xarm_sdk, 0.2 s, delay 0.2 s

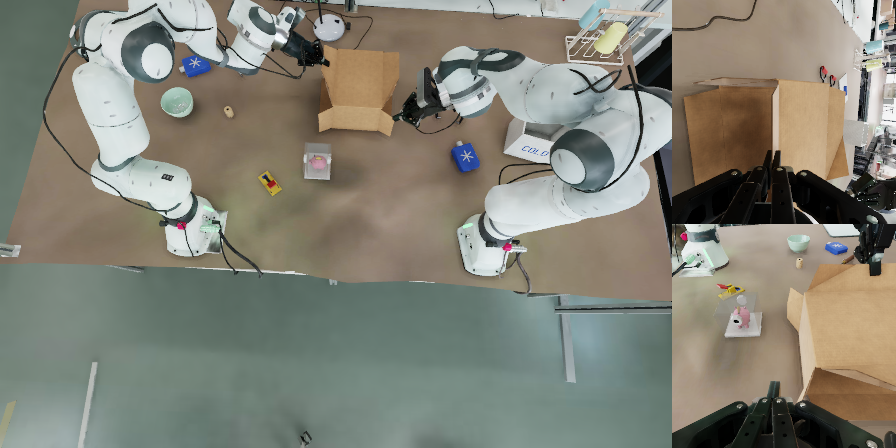R 342 -182 178, -1 71 -70, 100 0 -1, 0. L 550 76 171, 1 -79 -61, 0 -61 79, 4. Camera -317 -10 1201, 26 1 -97, 6 -100 1
right.set_servo_cartesian([342.4, -181.9, 177.7, -179.2, -45.3, 89.5])
right.set_gripper_position(0)
left.set_servo_cartesian([550.3, 75.8, 170.6, 127.6, -0.2, 0.3])
left.set_gripper_position(36)

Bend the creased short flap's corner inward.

right.set_servo_cartesian([331.3, -194.1, 169.4, -179.6, -44.8, 89.3])
left.set_servo_cartesian([544.7, 72.8, 169.9, 127.8, 0.1, 0.1])
left.set_gripper_position(0)
